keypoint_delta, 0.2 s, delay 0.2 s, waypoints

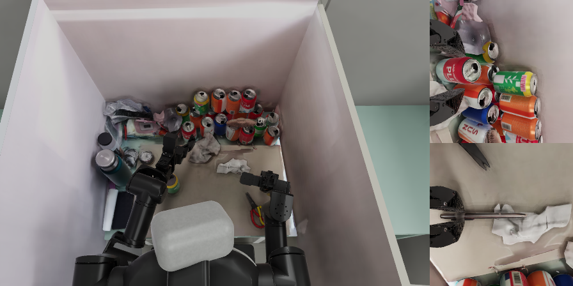R 227 1275 386, -5 91 40, 21 -38 90, 14. L -113 1150 546, 26 46 85, 96 0 -29, 56. Camera 1292, 1 92 40, 100 -1 0

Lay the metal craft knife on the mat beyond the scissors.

R482496544502497504498503491 L499500500505500499496500502
